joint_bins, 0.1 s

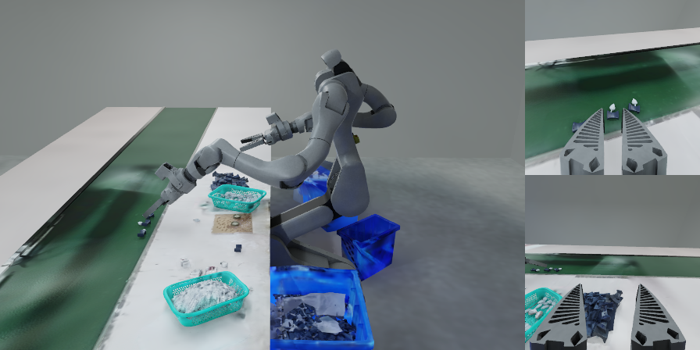R joints -142 3 8 -166 4 -24 7, 220 -249 181, 94 2 -34, 2 -100 0, 119. L joints 46 43 21 -100 -60 59 16, 548 235 58, 70 -19 -69, -26 -97 0, 41. Base. Camera 85 1893 815, 2 -94 -34, -100 -2 0

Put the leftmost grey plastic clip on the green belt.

128 128 128 128 128 128 128 253 144 133 115 108 119 132 136 78 128 128 128
